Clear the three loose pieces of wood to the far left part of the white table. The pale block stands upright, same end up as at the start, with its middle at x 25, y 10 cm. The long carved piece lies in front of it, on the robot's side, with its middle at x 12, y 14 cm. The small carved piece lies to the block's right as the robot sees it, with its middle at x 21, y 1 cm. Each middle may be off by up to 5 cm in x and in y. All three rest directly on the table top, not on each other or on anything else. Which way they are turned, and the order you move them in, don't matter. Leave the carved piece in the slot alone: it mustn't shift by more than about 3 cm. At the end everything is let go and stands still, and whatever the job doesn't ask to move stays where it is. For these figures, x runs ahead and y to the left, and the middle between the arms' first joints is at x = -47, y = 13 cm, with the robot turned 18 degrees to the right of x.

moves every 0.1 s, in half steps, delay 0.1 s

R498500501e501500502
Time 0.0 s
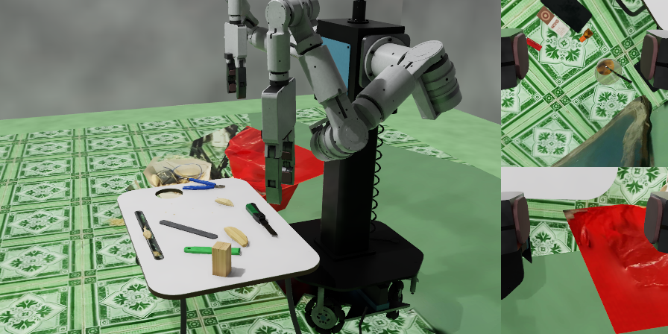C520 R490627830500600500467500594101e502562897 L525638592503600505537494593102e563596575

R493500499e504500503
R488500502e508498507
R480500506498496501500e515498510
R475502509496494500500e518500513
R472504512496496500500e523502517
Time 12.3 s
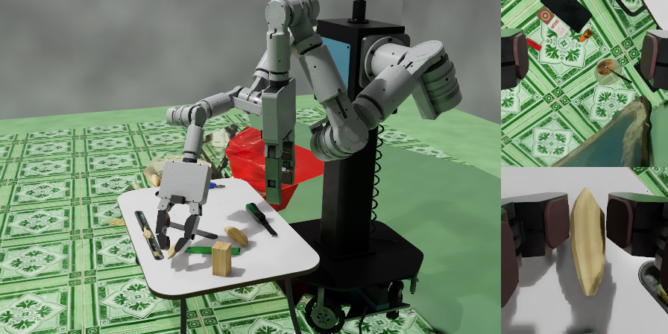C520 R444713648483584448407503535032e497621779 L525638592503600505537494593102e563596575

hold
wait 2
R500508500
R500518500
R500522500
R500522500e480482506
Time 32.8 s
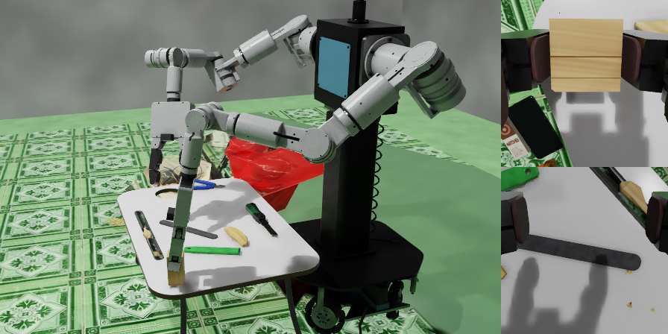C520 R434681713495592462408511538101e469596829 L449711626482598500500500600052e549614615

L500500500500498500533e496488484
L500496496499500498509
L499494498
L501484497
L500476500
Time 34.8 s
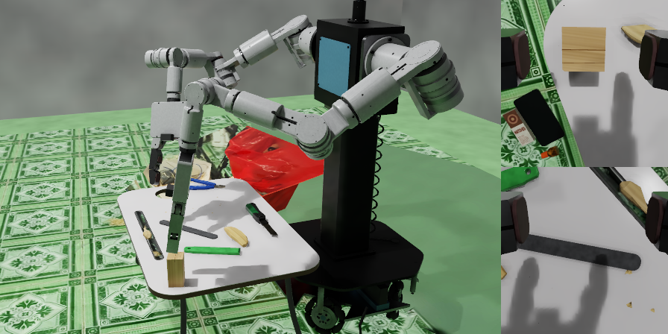C520 R434681713495592462408511538101e469596829 L449692626482598499500501600101e546605610

hold
L510510540499514498500e498506514
L539532640497548495500e496526547
L583550748495586491500e496544588
L625552812498610492500e501552614
L581526685500566496500e504532568
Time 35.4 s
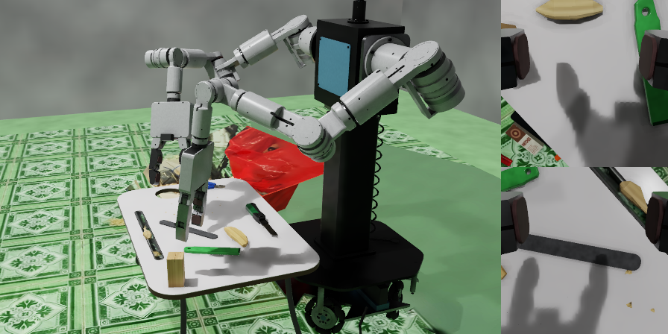C520 R434681713495592462408511538101e469596829 L465700671488599505555503583101e546610622

L592512675502562499500e507526569
L625504717503582501500e513530586
L603500667504562500500e511520569
L541498562502522499500e505508527
L508500511
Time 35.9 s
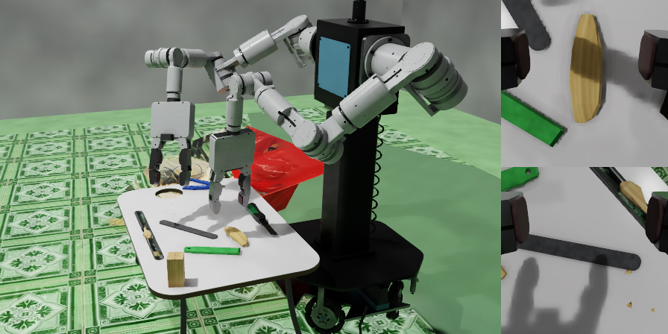C520 R434681713495592462408511538101e469596829 L487701710493599512588501547101e548617639

hold
hold
hold
L504508491500500500473
L509516486500500500473
L510520484
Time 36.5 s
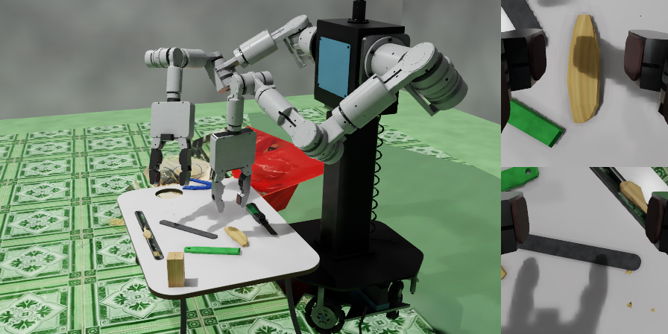C520 R434681713495592462408511538101e469596829 L488702708493599511588501548073e548618639

L511520483e521534496
L511520483e523536501
L513522486
L512522485
L510522485
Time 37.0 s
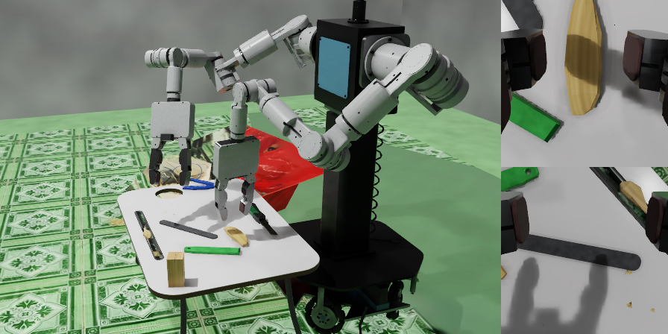C520 R434681713495592462408511538101e469596829 L491708703493599511588501548075e553625637

L510524488e521528501
L510524488e523530506
L510526493
L507526492
L505526493
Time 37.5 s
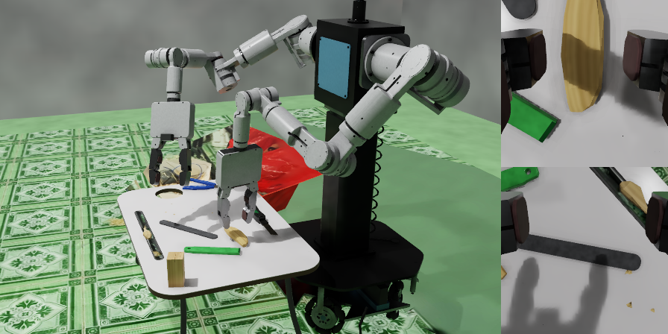C520 R434681713495592462408511538101e469596829 L493714700493599511588501548075e557631636

L503528496
L502528499e518522513
L502528499e520522517
L504528503
L503528501
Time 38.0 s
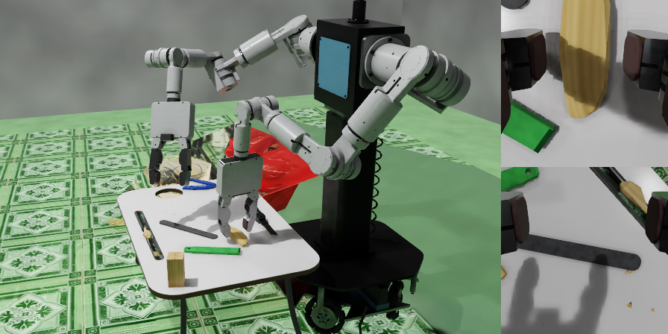C520 R434681713495592462408511538101e469596829 L493722700493599511588501548075e560634637

L502520499
L502514499
L500508500500500500472e512512514
L500504500500500500472e513512516
L502502504
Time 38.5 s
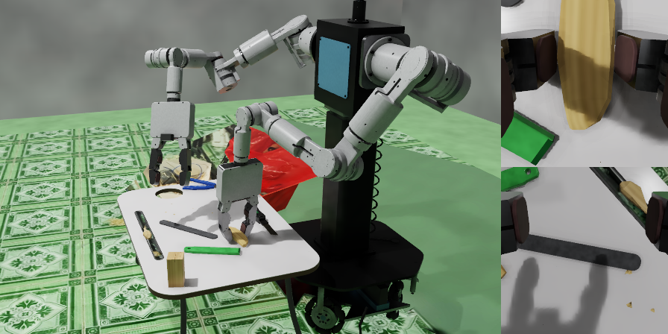C520 R434681713495592462408511538101e469596829 L493725700493599511588501548043e562636638

hold
hold
hold
L500490500
L500480500
L500476500
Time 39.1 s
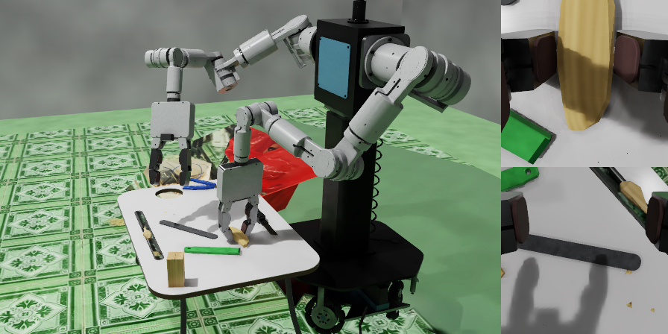C520 R434681713495592462408511538101e469596829 L494724700494599511588500548048e562636639

L501476502
L498476501
L498476501
L498474501
L500474500
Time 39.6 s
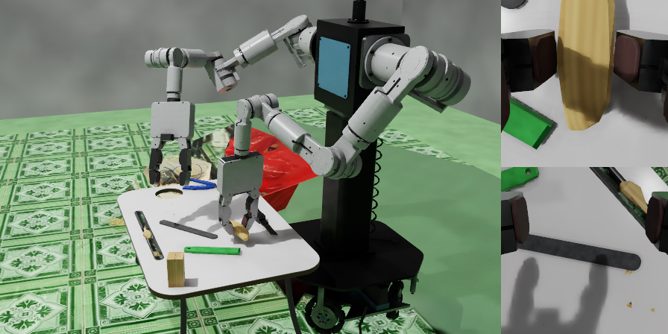C520 R434681713495592462408511538101e469596829 L494718700494599511588500548048e561635639

L498476501
L498476501
L500486500
L498496501
hold
